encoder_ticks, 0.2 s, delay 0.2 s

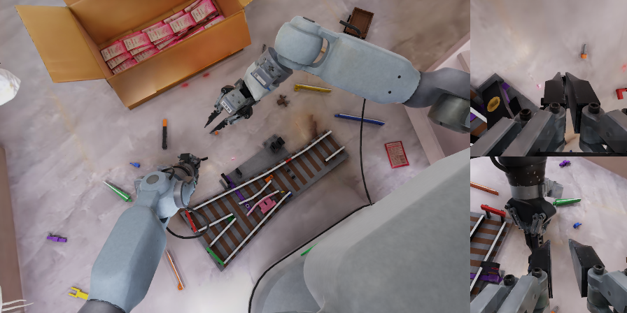R joints -38 68 -10 93 -13 -13 -66, 419 100 287, 3 76 -64, 95 18 26, 18. L joints 29 -34 48 -94 -161 -5 -27, 410 160 114, 29 -41 -86, 80 -38 45, 5. Camera 151 199 1089, 21 -14 -97, -55 -84 0
1615,2819,1939,3102,1905,1905,1297,18,2382,1665,2588,983,222,1989,1738,5

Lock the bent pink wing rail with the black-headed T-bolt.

1699,2835,1822,3086,1799,1895,1226,18,2573,1644,2357,917,153,1860,1711,0
